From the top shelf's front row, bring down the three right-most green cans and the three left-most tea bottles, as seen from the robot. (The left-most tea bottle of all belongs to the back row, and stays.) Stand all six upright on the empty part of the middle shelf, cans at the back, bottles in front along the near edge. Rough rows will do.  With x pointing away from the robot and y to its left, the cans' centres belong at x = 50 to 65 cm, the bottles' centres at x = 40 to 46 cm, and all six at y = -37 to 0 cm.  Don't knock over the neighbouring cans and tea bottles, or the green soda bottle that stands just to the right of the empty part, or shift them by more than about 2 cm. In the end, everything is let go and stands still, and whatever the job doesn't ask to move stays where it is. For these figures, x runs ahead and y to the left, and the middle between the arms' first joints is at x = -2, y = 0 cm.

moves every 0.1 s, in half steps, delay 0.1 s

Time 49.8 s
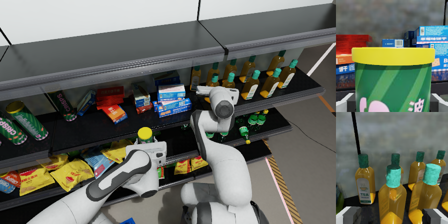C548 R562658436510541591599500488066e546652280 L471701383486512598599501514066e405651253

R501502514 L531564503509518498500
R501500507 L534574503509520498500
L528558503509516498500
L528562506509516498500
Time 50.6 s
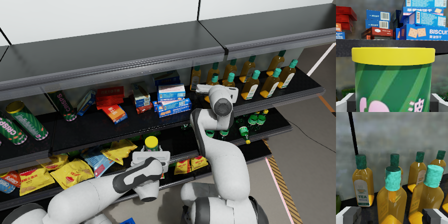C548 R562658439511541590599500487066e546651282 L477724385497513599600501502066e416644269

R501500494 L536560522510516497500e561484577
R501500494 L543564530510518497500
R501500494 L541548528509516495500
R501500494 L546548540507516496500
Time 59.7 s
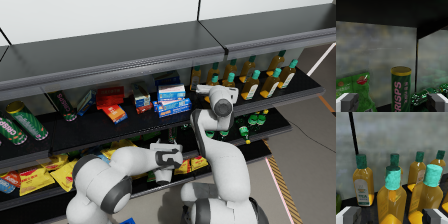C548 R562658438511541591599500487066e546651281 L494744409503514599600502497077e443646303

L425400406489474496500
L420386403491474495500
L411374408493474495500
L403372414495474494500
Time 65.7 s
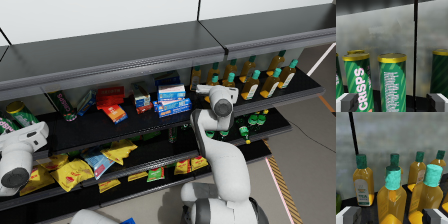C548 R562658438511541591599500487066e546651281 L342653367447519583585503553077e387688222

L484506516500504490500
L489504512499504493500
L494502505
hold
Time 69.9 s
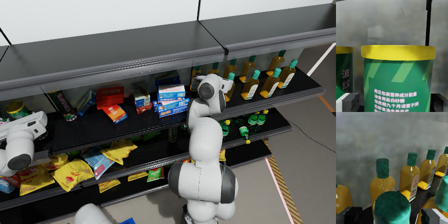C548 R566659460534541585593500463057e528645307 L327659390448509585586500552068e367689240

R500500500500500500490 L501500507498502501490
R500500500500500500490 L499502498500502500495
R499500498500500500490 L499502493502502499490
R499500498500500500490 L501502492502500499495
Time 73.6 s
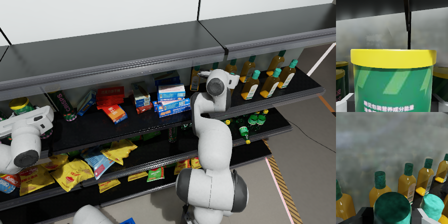C548 R569648454528541587595501469033e535645300 L344647384448509585585501552066e377681235

R510496411502490499500 L587510442
R509498420502492499500 L574510445
R509502417502492499500 L577510442
R508504416500490500500 L580512439
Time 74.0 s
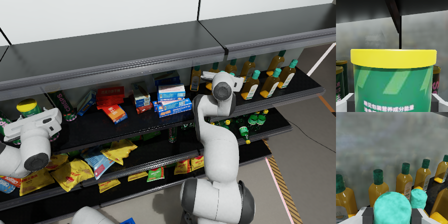C548 R571647446524541588597500474033e539647292 L355646380447510584585502553066e383680230

R510504411501488502500 L590512436
R506504422501488502500 L575512440
R508508421501488502500 L577514439
R508512418501486502500 L580514439
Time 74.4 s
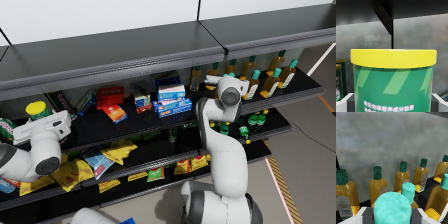C548 R574646438519542589598499480033e543651283 L367646377448510585585501552066e388681226

R510514414501484502500 L590516439
R507514424504486502500 L574514445
R506516422504486502500 L575518446
R506522420504484502500 L577520449
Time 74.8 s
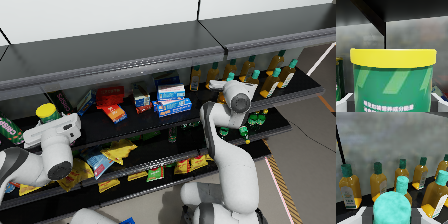C548 R576646430513542590599499486033e549655275 L379647373448511585585501552066e391682223

R509526417503482503500 L587522449
R505524428503484503500 L571520451
R505528428503482503500 L571524454
R504534429504480502500 L572528459506500501500
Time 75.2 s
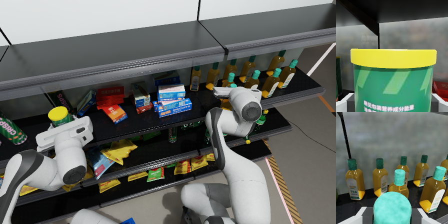C548 R579649422506542590600499494033e555661268 L391648371449511585586501552066e394683221

R507542427504478502500 L581530459
R505536437505482503500 L565526462
R502542439505482503500 L564528465506500501500
R501548442505480503500 L567532471
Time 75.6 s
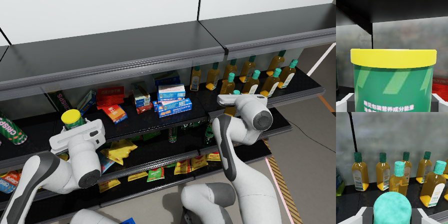C548 R582653416498543590600499503033e561668262 L404651370450511586586501550066e397683220

R503556443504478502500 L575536475506502501500
R501546450505482503500 L561532476
R499550454505482503500 L563534485
R497552459505482503500 L566538492503502500500
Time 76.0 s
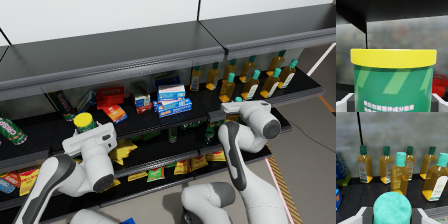C548 R585660411490543590599500511033e566674257 L415655369451510587587501549066e399682219

R498560460507480502500 L575542500503504500500
R496550467507484502500 L562536503
R495552468507484502500 L561540512501504502500
R493556472507484502500 L564544517
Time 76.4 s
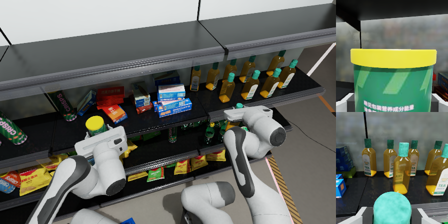C548 R587668408482543589598500519033e570680254 L425660369453509588588500547066e400679220

R496562473506482501500 L572548521500504500500
R492552475506486501500 L561542517
R491552476506484501500 L561544517500504500500
R489554478506484501500 L561548517
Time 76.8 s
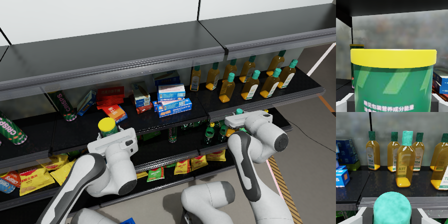C548 R589677407476543587596501527033e574685253 L436666372456510589590500544066e402674224

R491560479506482501500 L566552518503504500500
R489548480506486501500 L554544515
R486550483507484499500 L552550516501504502500
R484552484507482499500 L552554516503504503500
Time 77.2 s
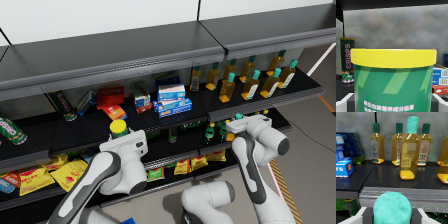C548 R590685406469543585594502534033e577689252 L445674375459511590591500542066e404667229

R484558487507480499500 L559558518504506502500
R484546487507484499500 L548546515505506503500
R481546490507484499500 L547552516507506505500
R478548492507484499500 L545556517507508505500
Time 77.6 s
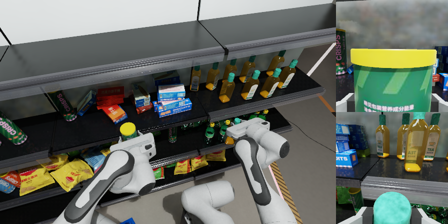C548 R590694406461543582591502542033e581692252 L454682377462512592592499539066e408661234

R478556492507482499500 L548562517507508505500
R478544492507484499500 L538552515507508505500
R475544495508482501500 L537558513508508506500
R470544499508482501500 L536562512508510506500
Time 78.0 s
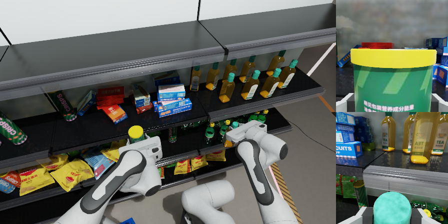C548 R590703406455543578587502549033e585695253 L462691379465513593594499535066e411656240

R469550500506480501500e531542503 L539572512508512506500
R472538500506484501500 L529560510507510505500
R468538503506484501500 L525566508507510505500
R467542507507482499500 L522570508507510505500
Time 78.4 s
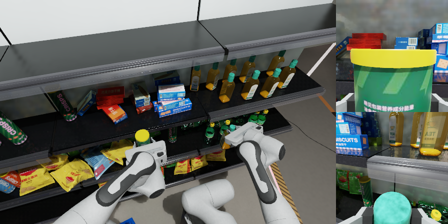C548 R587711408447542574582502558033e590697255 L468703381470513595595499530066e416651248

R465550511506480498500 L524580507507512505500
R468540508504484499500 L517566504507512505500
R466540512504484499500 L515570506507512505500
R465540514503484497500 L515572509508514504500
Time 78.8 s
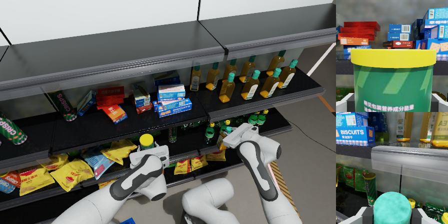C548 R584717409441541569577502564033e594699258 L472713382474513596597499526066e420647255

R463546518503482497500 L513582510508514504500
R469538515503484497500 L511568507508512504500
R468540518502484496500 L511572517507512505500
R469540523502484496500 L514572527507514505500
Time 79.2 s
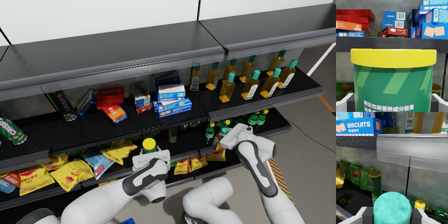C548 R579724412434539564570502571033e600701262 L474725383479512597598499522066e425644265

R465544526501482494500 L516578536508516504500
R472538523501486494500 L515562534507514502500
R468540524501486494500 L515560550504514502500
R465542524499488493500 L517556564504514502500
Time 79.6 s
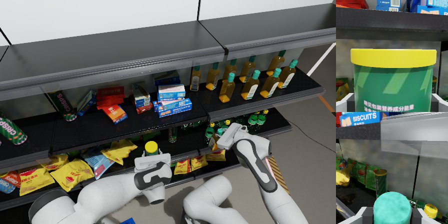C548 R574729415428538558564502577033e606702268 L476736386484511598599500516066e431642277

R461546525499486493500 L512558578504514502500
R468538521499490493500 L506546570504510502500
R464538522499490493500 L504544580503508500500
R461538522501490492500 L504538587504508502500
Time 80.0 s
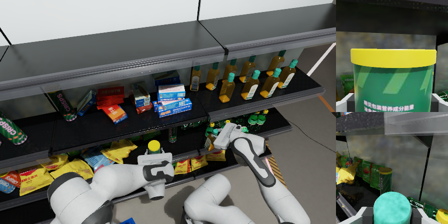C548 R568735418423538552557502582033e612703275 L479745395489511599599500511066e438643293

R454542523501488492500 L505534597506510501500
R461536519501490492500 L502526584506508501500
R457534517501492492500 L500520588504508499500
R456532516501492492500 L500514594504510499500
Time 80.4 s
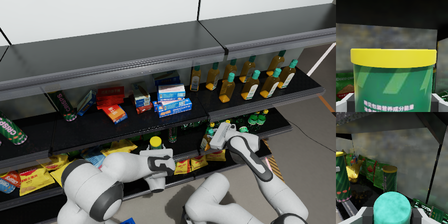C548 R563740420420538547552502586034e616703280 L480750405491511599600500509066e441646304

R450534515501492492500 L500510604506510501500
R458528512501494492500 L499506587503508500500
R456526510501494492500 L499510589501508502500
R457524507501494492500 L501510592501510502500
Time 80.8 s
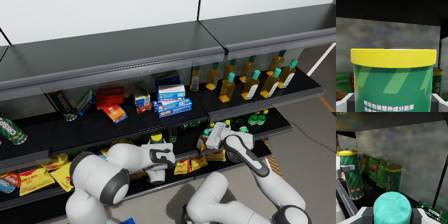C548 R556743422418538543548502588034e619703287 L480752417492509599600500508066e443649313

R454524507501494492500 L500510601501510502500
R463520505501496492500 L499506587501510502500
R461518503501498492500 L499510589500510500500
R463516502502498493500 L500514591500510500500
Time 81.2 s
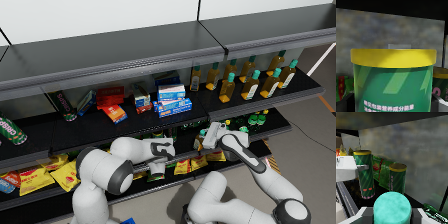C548 R551746424417538540544502590034e621703292 L481755429494510599600500506066e444654322

R462516501502498493500e509500524 L500512591503510500500
R466514497501498494500 L498510579503510500500
R468512495 L498514567503510500500
R471508496 L499516555501508502500
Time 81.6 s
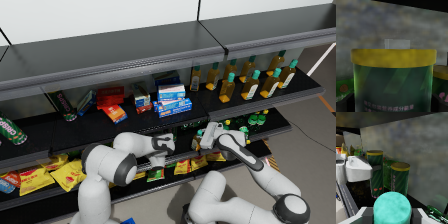C548 R547748424416539538542502591034e622703296 L481759440496509599600500504066e446659330

R473504496 L497512547501508502500
R472504494502502496500 L497508541501508502500
R474504493 L497502534503510500500
R478502492 L496500527503508500500
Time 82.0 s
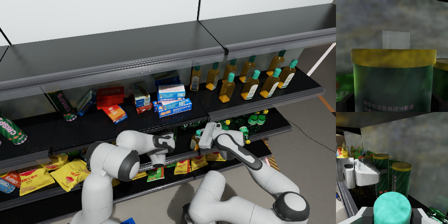C548 R546749425416539538542501591034e623703297 L482762444496510599600500504066e447662334

R482500491 L494498521503508500500
R485500491 L494496515503508500500
R486500493 L493496514503508500500
R486500493 L492496512503508500500
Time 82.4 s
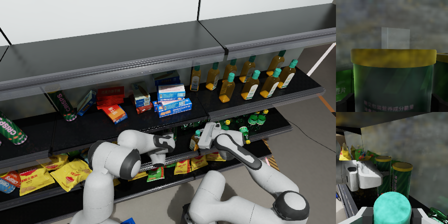C548 R545749425416539538542501591034e623703298 L482765445496510599600500504066e447664336

R488500492 L492494512503508500500
R491500492 L492492512504508502500
R496500495 L495488512506508501500
L495486512504508502500
